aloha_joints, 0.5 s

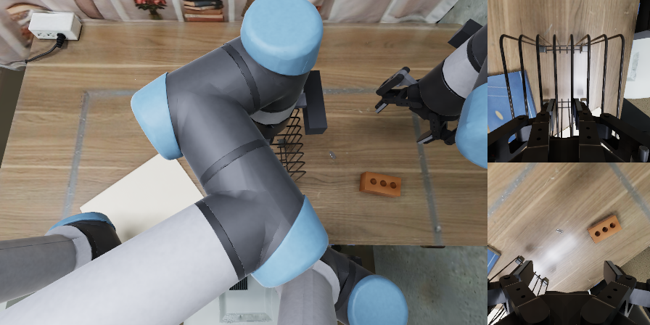R joints -213 -115 116 -90 -90 10, 333 -305 302, 0 0 -100, -69 -73 0, 85. L joints -240 -99 110 -101 -90 29, 325 -47 263, 0 0 -100, -100 -2 0, 22. Camera 147 -4 756, 26 -1 -97, -4 -100 0
[-4.193, -1.721, 1.921, -1.766, -1.572, 0.509, 0.26, -3.720, -2.014, 2.023, -1.577, -1.567, 0.181, 1.00]

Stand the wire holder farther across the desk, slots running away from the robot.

[-3.750, -1.785, 1.967, -1.747, -1.571, 0.215, 0.00, -3.720, -2.014, 2.023, -1.577, -1.567, 0.181, 1.00]
